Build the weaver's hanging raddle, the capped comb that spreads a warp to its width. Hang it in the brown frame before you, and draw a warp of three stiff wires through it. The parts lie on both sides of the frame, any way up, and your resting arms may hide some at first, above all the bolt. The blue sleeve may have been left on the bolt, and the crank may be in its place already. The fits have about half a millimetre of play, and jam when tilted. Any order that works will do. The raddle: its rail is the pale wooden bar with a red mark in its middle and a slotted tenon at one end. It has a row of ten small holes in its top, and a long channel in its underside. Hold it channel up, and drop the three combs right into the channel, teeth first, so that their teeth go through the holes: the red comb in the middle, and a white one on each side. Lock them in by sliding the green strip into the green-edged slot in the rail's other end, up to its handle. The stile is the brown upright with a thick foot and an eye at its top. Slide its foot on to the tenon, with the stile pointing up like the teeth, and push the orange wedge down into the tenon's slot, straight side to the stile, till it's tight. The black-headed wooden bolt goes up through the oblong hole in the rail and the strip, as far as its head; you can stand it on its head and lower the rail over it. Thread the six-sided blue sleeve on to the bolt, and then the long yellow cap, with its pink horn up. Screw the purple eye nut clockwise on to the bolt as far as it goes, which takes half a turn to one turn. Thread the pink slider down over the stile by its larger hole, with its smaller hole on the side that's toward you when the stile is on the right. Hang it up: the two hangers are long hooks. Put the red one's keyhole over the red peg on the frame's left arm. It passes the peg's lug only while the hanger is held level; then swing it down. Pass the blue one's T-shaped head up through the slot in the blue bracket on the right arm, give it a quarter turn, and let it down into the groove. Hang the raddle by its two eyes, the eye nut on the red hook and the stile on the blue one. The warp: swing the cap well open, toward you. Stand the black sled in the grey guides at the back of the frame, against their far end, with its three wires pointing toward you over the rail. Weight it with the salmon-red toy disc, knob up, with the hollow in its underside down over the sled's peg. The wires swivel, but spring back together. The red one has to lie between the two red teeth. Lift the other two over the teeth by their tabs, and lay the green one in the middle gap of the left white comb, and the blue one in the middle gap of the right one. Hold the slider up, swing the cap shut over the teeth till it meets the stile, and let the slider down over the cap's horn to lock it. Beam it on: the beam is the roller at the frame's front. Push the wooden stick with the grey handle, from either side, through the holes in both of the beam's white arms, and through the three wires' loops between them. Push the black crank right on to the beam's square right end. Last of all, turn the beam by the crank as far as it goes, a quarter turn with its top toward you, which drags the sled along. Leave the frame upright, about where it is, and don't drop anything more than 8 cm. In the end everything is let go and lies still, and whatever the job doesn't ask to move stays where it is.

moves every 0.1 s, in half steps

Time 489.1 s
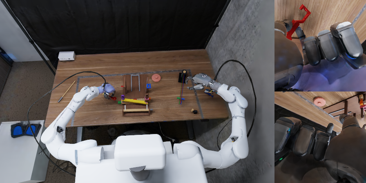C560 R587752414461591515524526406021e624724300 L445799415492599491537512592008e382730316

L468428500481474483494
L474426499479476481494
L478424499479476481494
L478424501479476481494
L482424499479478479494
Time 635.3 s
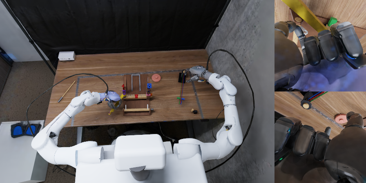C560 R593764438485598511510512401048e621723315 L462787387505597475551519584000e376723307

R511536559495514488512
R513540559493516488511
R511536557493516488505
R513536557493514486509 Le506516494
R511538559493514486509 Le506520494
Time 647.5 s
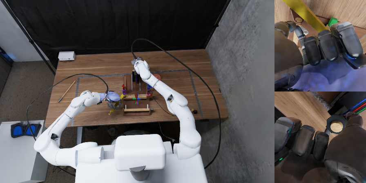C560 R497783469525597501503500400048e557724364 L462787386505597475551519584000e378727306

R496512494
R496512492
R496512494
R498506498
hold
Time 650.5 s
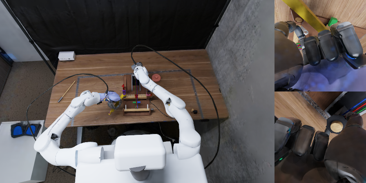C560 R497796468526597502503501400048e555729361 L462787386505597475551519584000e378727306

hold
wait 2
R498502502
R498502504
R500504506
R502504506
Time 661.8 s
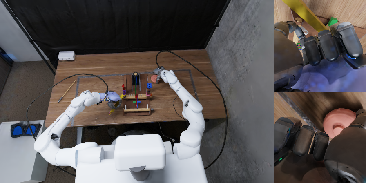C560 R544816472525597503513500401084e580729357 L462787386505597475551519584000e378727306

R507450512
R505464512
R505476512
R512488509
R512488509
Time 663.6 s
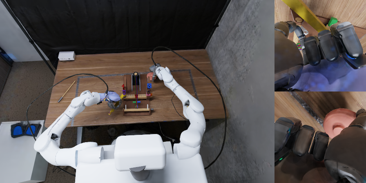C560 R532802469525597501507499400084e580728357 L462787386505597475551519584000e378727306

R422406504504512502490
R420410504502512502490
R426428502502510502490
R436448503502510502490
R448462501502510500490
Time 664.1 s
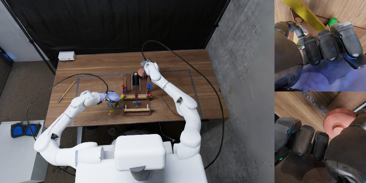C560 R513787468523597498498499400084e571726361 L462787386505597475551519584000e378727306

R470472505502506500490
R478484507502506500490e481484511
R482492507502506500490
R472492505502504500490
R480492507
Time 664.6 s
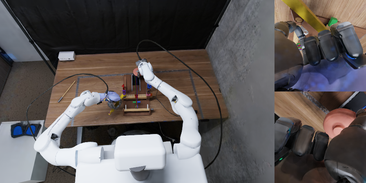C560 R504785467523597498495499400084e564724363 L462787386505597475551519584000e378727306

R490492508
R494492508502504500490
R494492508
R492492508502504500490
R494492508
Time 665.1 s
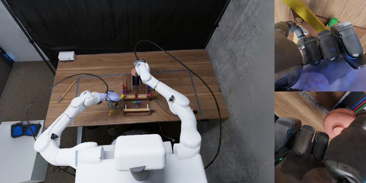C560 R500785467522597497494499400084e560724364 L462787386505597475551519584000e378727306

R494492508
R502490508
R506490508
R508490508
R508490508
R508490508
R508490508
R508490508
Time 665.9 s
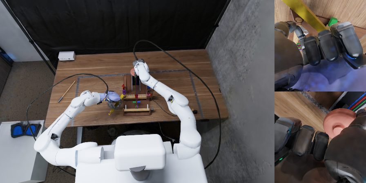C560 R499785467522597497493499400084e559724364 L462787386505597475551519584000e378727306

R506492506
R504496504
R502498502
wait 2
R502506502500502500490
R502512500500504500490
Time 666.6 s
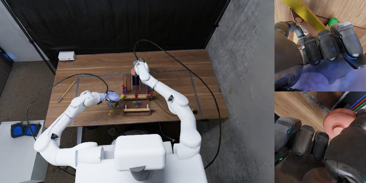C560 R500785468522597498492499400084e559724364 L462787386505597475551519584000e378727306

R502516498
R498516496498502498490
R498510498
R498504500
hold
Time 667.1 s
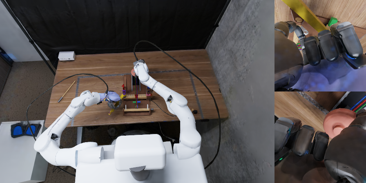C560 R500787467523597497490499400084e557724364 L462787386505597475551519584000e378727306

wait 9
R498500498
hold
hold
hold
hold
hold
hold
R502506498
R502508496
R502512498
R504512500
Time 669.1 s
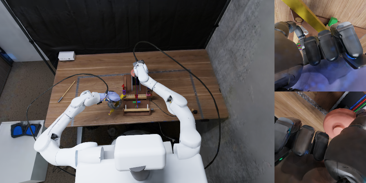C560 R499788467523597497491499400084e557725363 L462787386505597475551519584000e378727306

R504514502
R502514500
R502514500
R500514500
R500510500
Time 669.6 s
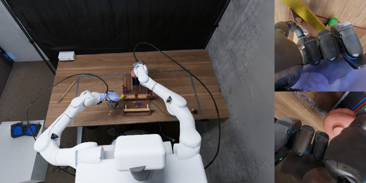C560 R500790467523597497490499400084e557726363 L462787386505597475551519584000e378727306

R502508498
R502504498
R502504498
R502504498
R502504498
R502504498
R502504498
R502504498
R502504498
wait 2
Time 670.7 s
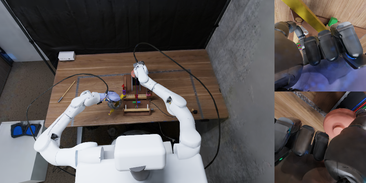C560 R500791467523597497490499400084e556726363 L462787386505597475551519584000e378727306

hold
hold
hold
R500498502500500498514
R500498502500500498508
R500498502500500500506
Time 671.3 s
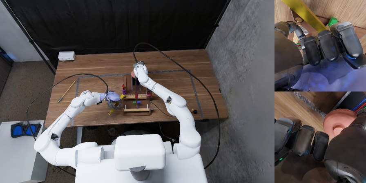C560 R500792467524597496490498400087e556726363 L462787386505597475551519584000e378727306

hold
R498496502
R500496502
R502498502502500500506
R506502500502500500506
R504502502
hold
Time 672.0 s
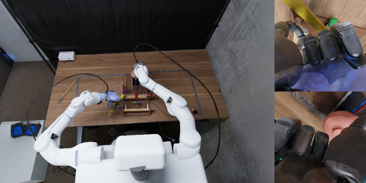C560 R500792466524597496491499400091e557726363 L462787386505597475551519584000e378727306

R500496504
R500496502
R498496502
R500496504
R500496504
R500496504
R500498504
R500498504
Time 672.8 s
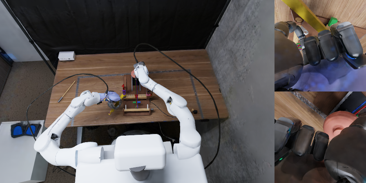C560 R501793466524597497491499400091e557726363 L462787386505597475551519584000e378727306

R498496502
R498496502
R498496502
R494482502 L499472512504498496500
R492468502 L499446524506496492500
R492458506 L494432534508492490500
R493462486500500500500 L482434537510490490500
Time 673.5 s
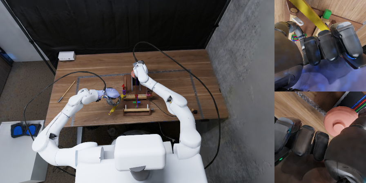C560 R499788466524597496491498400092e558725363 L462778391511597479549513586000e377725305

R494468466498498500500 L470438537511490488500
R490472457498494500500 L464446534511490488500e495494480
R489482443498492500490 L450458534510490490500e497502474
R489490433498492500490 L444462531511488488500
R488496425496490500500 L438464533511488488500
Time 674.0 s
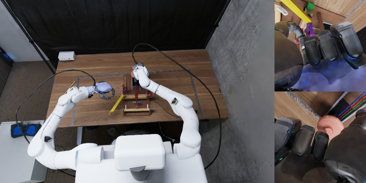C560 R499783454525597495494496400083e566726362 L453767398522597488543501590000e375722300

R490498451498492500500e528494497 L457478520506492494500e503514482
R492498454500494502493e530492499 L453486516506492494500e507524480
R493494442500494502493 L445482515508492490500
R488496425496492502500 L427480522508488490500
R488500451498494502500 L453486514506492494500
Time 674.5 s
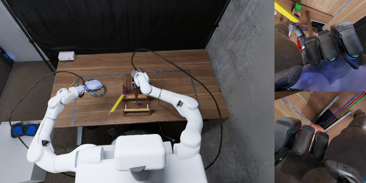C560 R497782439524597493500493400076e574726360 L440762402530595497536492593000e375724295

R492502454500496504490 L451490510506492494500e505518484
R493502440500496506490e534492494 L441488509506492492500e507522482
R490504425498494508500e536490494 L425488512506488492500
R490500453500494504500 L449490510506492496500
R488502453500496506488 L452492504506492496500
